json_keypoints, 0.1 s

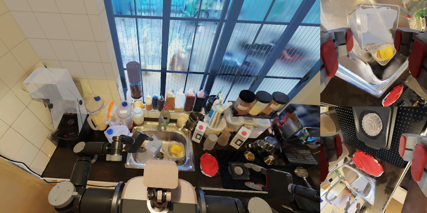R 269 -599 115, 49 37 -79, -85 0 -53, 106. L 446 108 117, 39 -30 -87, 69 -53 49, 81. Camera -116 4 1222, 65 2 -76, 6 -100 2
{"right": {"points": [210.6, -644.4, 209.1, 323.0, -599.7, 147.9, 216.0, -599.3, 81.4]}, "left": {"points": [400.1, 144.3, 221.8, 481.1, 81.3, 141.7, 411.6, 134.9, 92.5]}}

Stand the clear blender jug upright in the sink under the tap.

{"right": {"points": [210.7, -644.5, 209.0, 322.8, -599.8, 147.8, 216.2, -599.5, 81.5]}, "left": {"points": [400.0, 144.0, 234.5, 489.8, 74.5, 160.5, 402.7, 141.6, 99.0]}}
